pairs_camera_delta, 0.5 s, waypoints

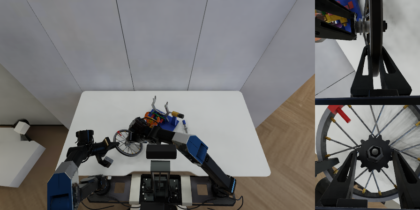R -145 192 914, -59 28 76, 81 23 54, 47. L -220 214 883, 67 0 74, -53 70 48, 12. Camera 951, -1 -57 -82

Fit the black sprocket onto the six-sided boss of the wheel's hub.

R: position x=-4 y=+4 z=+5 rotation rx=+0.2 ry=-0.1 rz=+0.2 grip=-45 | L: grip=-12
